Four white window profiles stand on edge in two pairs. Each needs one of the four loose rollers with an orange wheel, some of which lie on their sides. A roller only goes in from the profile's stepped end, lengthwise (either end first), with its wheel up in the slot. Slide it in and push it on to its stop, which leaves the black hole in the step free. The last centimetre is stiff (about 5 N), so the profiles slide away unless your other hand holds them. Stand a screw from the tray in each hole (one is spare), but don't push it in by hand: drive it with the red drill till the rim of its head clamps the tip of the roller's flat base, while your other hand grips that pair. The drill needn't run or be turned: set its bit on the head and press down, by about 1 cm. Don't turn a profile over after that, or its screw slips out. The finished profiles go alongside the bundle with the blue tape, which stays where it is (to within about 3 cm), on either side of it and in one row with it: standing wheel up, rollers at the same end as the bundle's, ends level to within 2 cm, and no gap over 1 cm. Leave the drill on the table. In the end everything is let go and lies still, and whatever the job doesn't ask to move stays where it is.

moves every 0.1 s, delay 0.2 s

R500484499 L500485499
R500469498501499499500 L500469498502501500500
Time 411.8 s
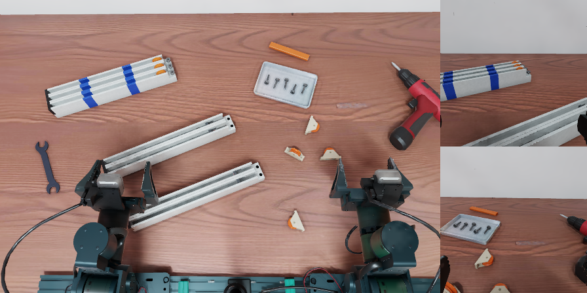C570 R571685307502510599600496498097 L448684308505509599600501495097

R493468505499493497500 L509468507499507503500
R486473511497488494500 L519472516498514505500
R480492515492483492500 L524492522493519508500
R478498515492481491500 L526501522493522509500
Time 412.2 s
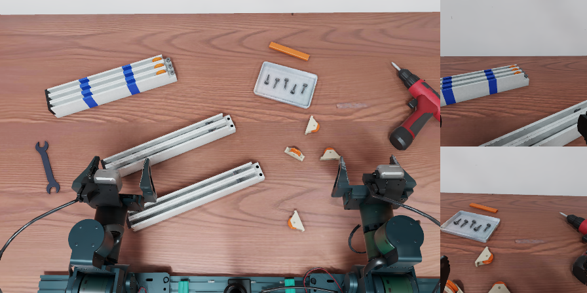C570 R571683308500516599600495501097 L449679309508511599600501492097

R482494511495482492500 L527502520493524510500
R484491509497484493500 L527502519493525510500
R486488508499486494500 L526501518494526510484
R488490507498487495500 L524501517495526509484
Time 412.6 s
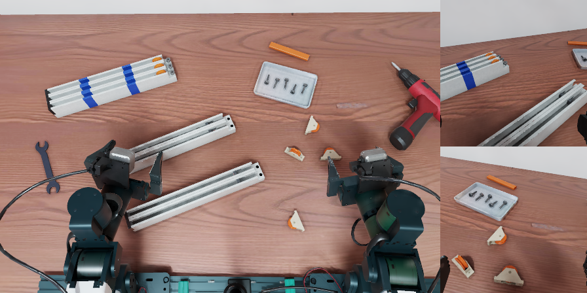C570 R567689311488532594598490516097 L455684315523524594597505475097

R488495509495486494460 L524501517495526509492
R487500511492483493460 L523501517495526509500
R485501512491481492460 L522502517495526509500
R485501513491479491476 L521501517497526509500
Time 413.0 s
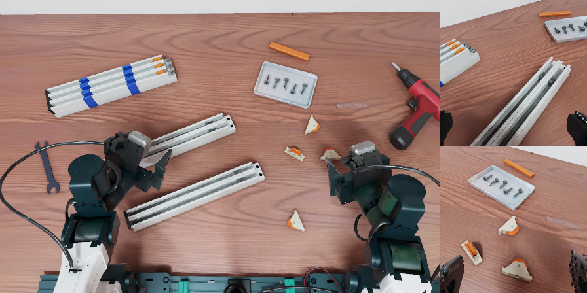C570 R563693313477545587594488531067 L462691321543542580586506450081

R485500514492479491488 L521500519498526509500
R485498516494478491500 L522502519498526508500
R484500516494478491500 L522503520498526508500
R484502516493478492500 L524505520498526508500
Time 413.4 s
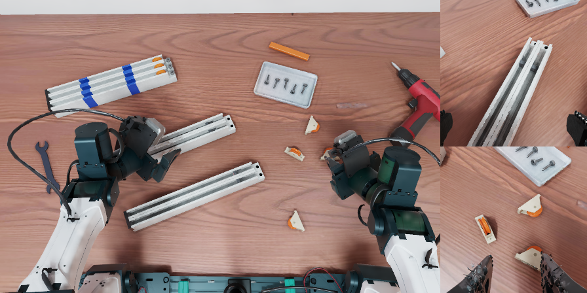C570 R559701315466564569586490551035 L468697326556557561572504430081

R483503516493478492500 L525511520497526507500
R482504517493478492500 L525517520497526507500
R484504516495481494500 L521522515498522505500
R487504514497484495500 L517524511500518504500
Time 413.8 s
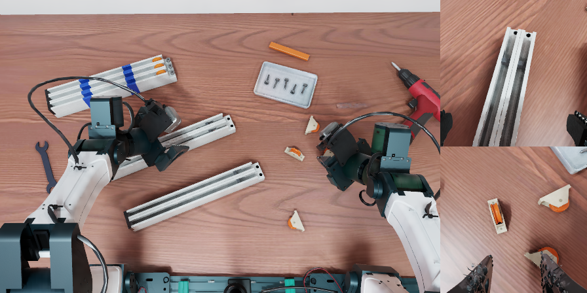C570 R556707317460578549573494568035 L474704330563568538553498415081

R489504512498487496500 L511519507502512501500
R490505511498488496500 L508514506503508500500
R491507511498490497500 L506505506504505499500
R493508510499492497500 L506500504503504498500
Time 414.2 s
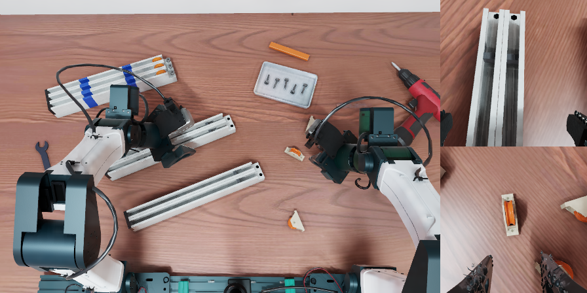C570 R553713318458584534561499579035 L477713332564573525540496408081

R495508509500494497500 L506499502502503498500
R496505509500495498500 L506499502501503498500
R496502510501496498500 L506499501501503498500
R496498511503496499500 L506499501501503498500
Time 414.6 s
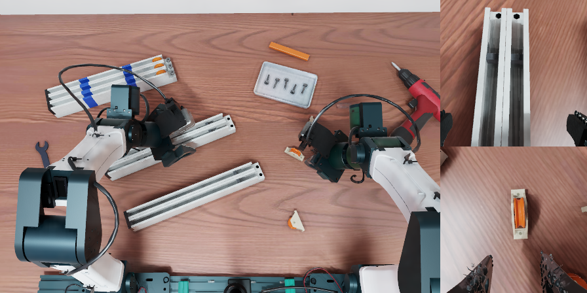C570 R551718318458587525555503584035 L477714333564572526539499408081

R497498510503497500500 L506499501500503498500
R497499511504498500500 L506499501500503498500
R497501511504499500500 L506499501500502498500
R497502510504499500500 L506499501500502498500
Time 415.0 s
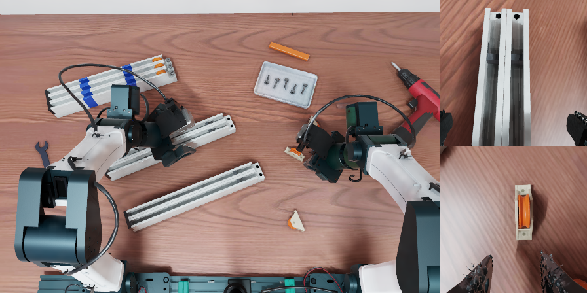C570 R551721318458588522552504585035 L477714333564572526538499408081

R498501506 L506499501500502498500
R498501504 L506499501500502498500
R498500503 L506499501500502498500
R498500503 L506499501500502498500
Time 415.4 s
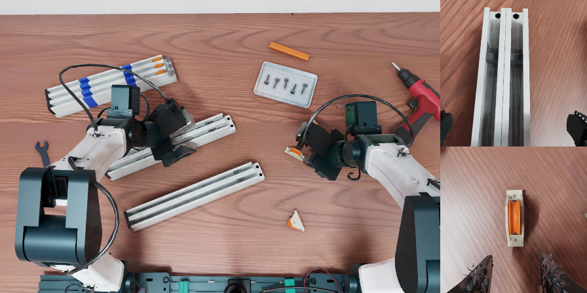C570 R551722320458588524552501585035 L477714333564572526538499408081

R498499503 L504498502
R498499503 L503497503
R498499503 L502496503
R498499503 L501496504
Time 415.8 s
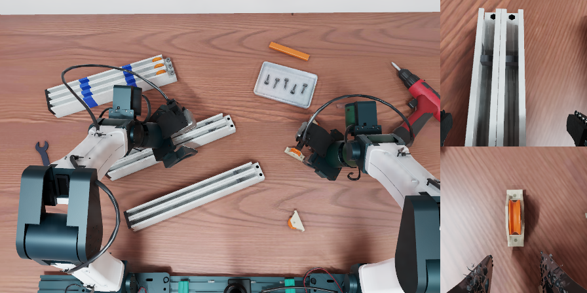C570 R551722319458588524552501585035 L479715332565572524537497407081

R498499503 L501497504
R498499503 L501496504
R498500502 L501497504
R499500501 L501496504
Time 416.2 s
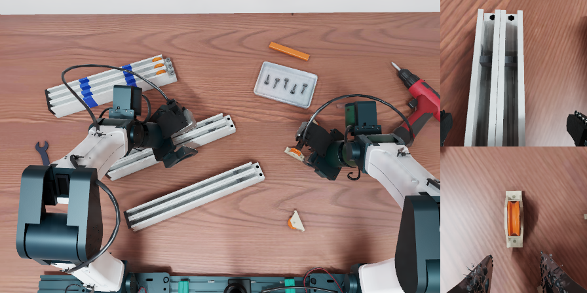C570 R551722320458587525552501586035 L479715332566572524537497407081

R499499501 L501496504
L501496504
L501496504
L501496504
L501498502
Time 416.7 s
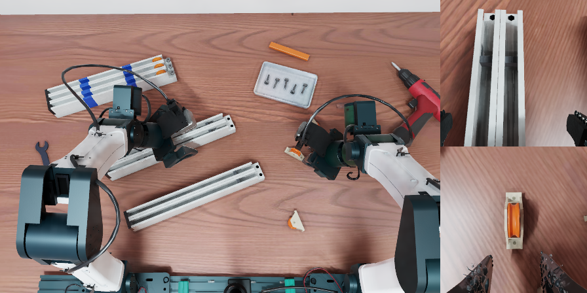C570 R550722320458587525552501586035 L479715332566572524537497407081

L500499501
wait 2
R498503500499499501500 L499504502
R496507500 L497508503501501500500
R496510499 L498512503
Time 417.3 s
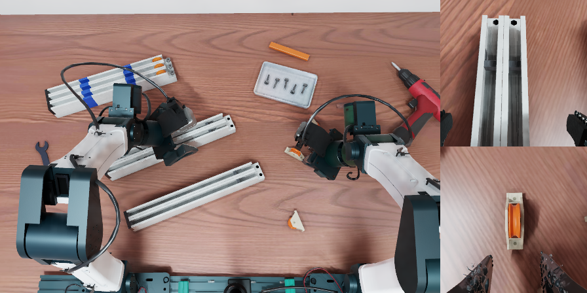C570 R550722320458587525551501586035 L479714333566571525537498407081

R497511498 L498512503
R499512496 L498512500
R499512495497500502500 L498513498
R499510495 L498513496
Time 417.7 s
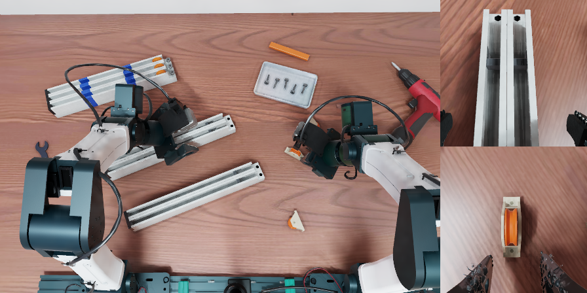C570 R550724321458587525551499586035 L479717335566571524536499407081

R499509495 L498514493
R499509495 L497515492
R499509495 L497516492
R499507495 L497513492
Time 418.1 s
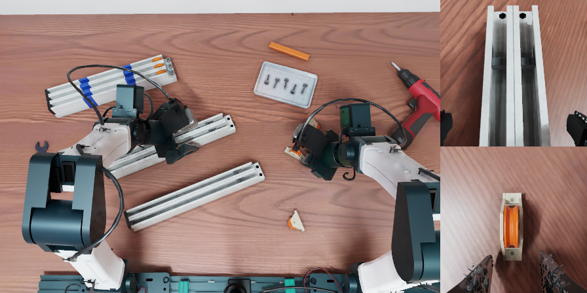C570 R550727321458587525551500586035 L479719336566570526535501406081

R499505495 L497510492
R499505495 L498508492
R499504495 L498507492
R499504494 L498507492
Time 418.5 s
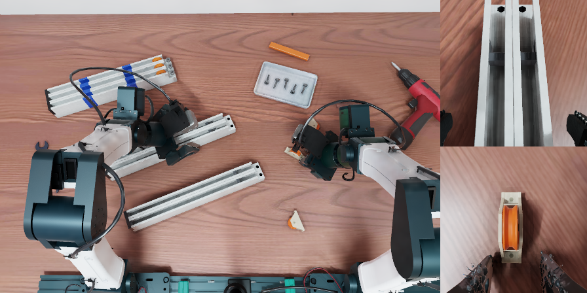C570 R549728321458587525551500586035 L479721336566570525535500406081

R499504494 L497507493
R499504494 L497507493
R499504494 L497507493
R499504494 L498507492
R499504495 L498507492
R499504495 L498507493
R500504495 L497507493
R500504495 L497507493
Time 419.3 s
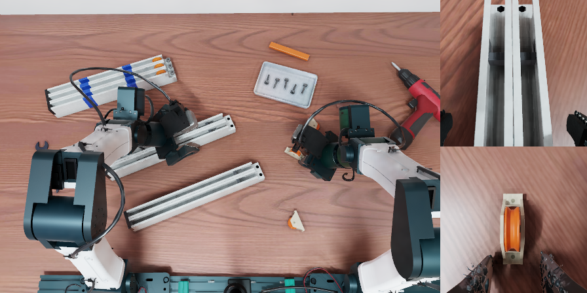C570 R549727321457587525550500586035 L479721336566570525535500406081

R500504495 L497507493
R500505494 L499493498501500500500
R500506493 L500479504503500500500
R501507492497501500500 L500466510506500500500
R502508492496501499500 L500462515508500500500
R502506494497501499500 L488462507508500500500
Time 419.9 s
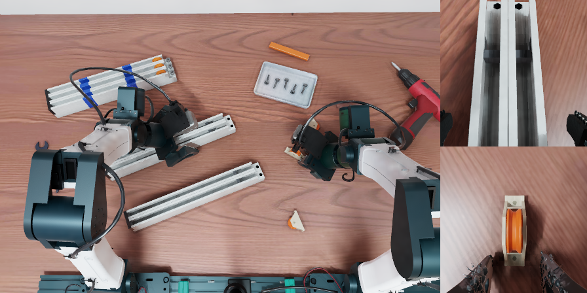C570 R549727321456586525550501587035 L479720335566571524535498406081

R502504496 L476468494504499501500
R502504496 L466477486503499502500
R502504496 L459482487505499503500
R502504496 L459489484504500503500
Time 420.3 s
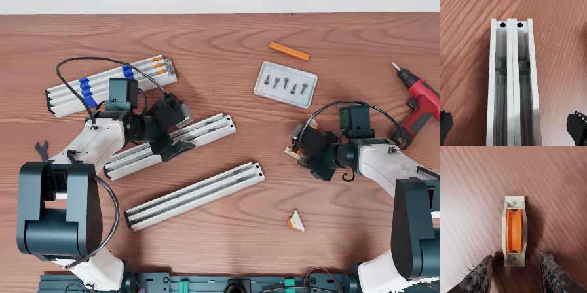C570 R549727321456586525550501587035 L476712335566571524535499407081

R502504496 L472493488504502503500
R502503497 L471493489505502503500
R502503498 L466491489505502504500
R502503498 L458489489506500504500
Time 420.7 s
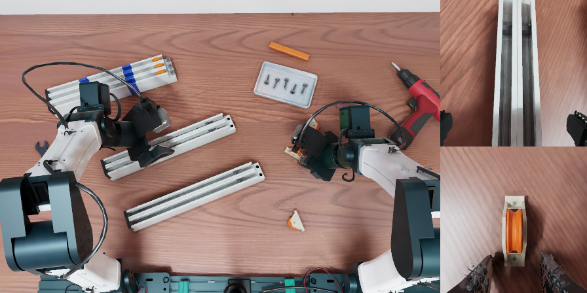C570 R549727321456586525550501587035 L465710331564573525537499407081

R502503498 L456489490507501505460
R502503498 L457491488506502505460
R502503498 L456494487505502506460
R502503498 L470496492505502505475
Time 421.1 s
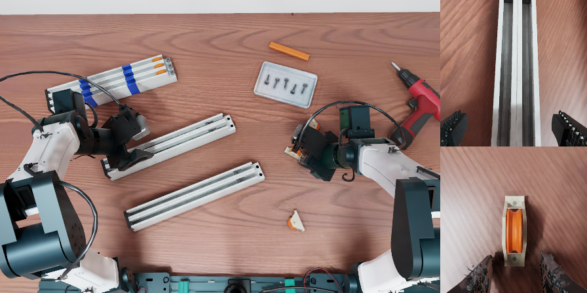C570 R549727321456586525550501587035 L452709326563574524538498408051

R502503498 L469501490503502505487
R501503498 L465504486500502505500
R501503498 L459506484499501505500
R502503498 L458509482500501505500
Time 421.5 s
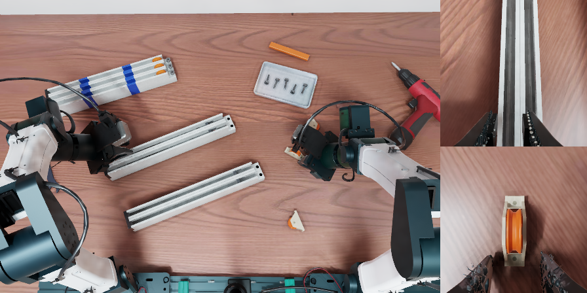C570 R549727321456586525550501587035 L443707322562574526538500408017

R502503498 L459512479500502505500
R501503498 L470510484500502505500
R501503498 L479516486500503504500
R502503498 L486522487499503503500
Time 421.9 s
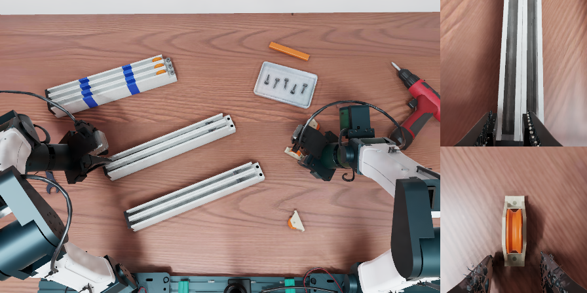C570 R549727321456586525550501587035 L430710317560576526540499408017

R502503498 L489525489498501502500
R501503498 L493524489
R501503498 L498522489497500501500
R502503498 L499523489497500501500
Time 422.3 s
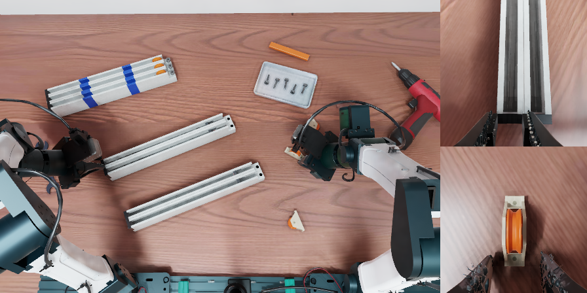C570 R549727321456586525550501587035 L426714316559577525538501407017

R502503498 L499528488496500501500
R502503498 L500533486494501502500
R501503498 L504533486492501502500
R501503498 L507533485490502503500
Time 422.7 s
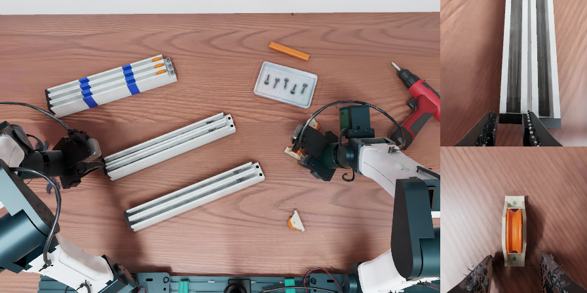C570 R549727321456586525550501587035 L426714318560574530539505408017

R501503498 L506533482488502505500
R502503498 L509533482487502505500
R502503498 L512524482487501503500
R501503498 L510512490492499502500
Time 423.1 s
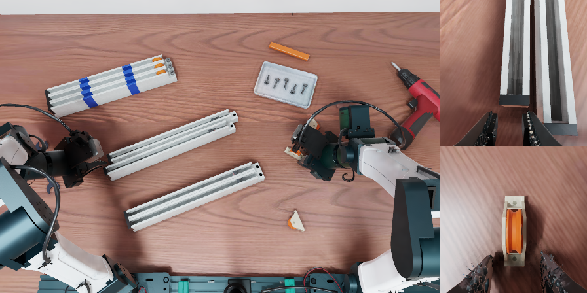C570 R549727321456586525550501587035 L427718319560574530538507408017

R501503498 L510509492494498501500
R502503498 L511507493494498500500
R502503498 L511505493495498500500
R501503498 L510504493496498500500
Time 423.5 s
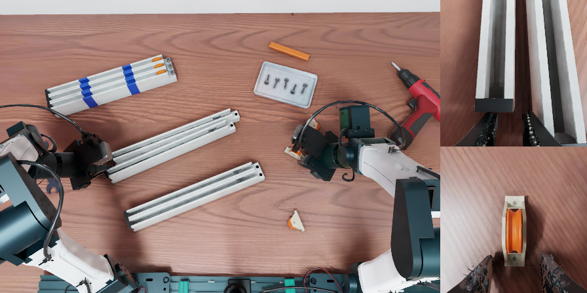C570 R549727321456586525550501587035 L429722318559577526536503407017

R501503498 L507503492496498500500
R502503498 L506502492497498500500
R502503498 L505501493497498500500
R502503498 L504501493497499500500
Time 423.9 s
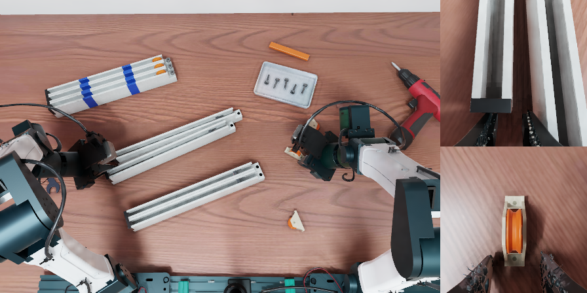C570 R549727321456586525550501587035 L431723318558577524537501407017

R501503498 L504501493
R501503498 L503501494
R501503498 L503501494
R502503498 L503501494
R502503498 L503501494
R502503498 L503501494
R501503498 L503501494
R501503498 L503501494
R501503498 L502500496
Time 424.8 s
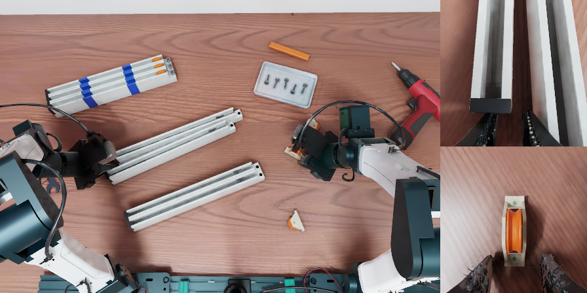C570 R549727321456586525550501587035 L431723318559577524537501407017

R502503498 L500499498
R502503498
R502503498
R501503498
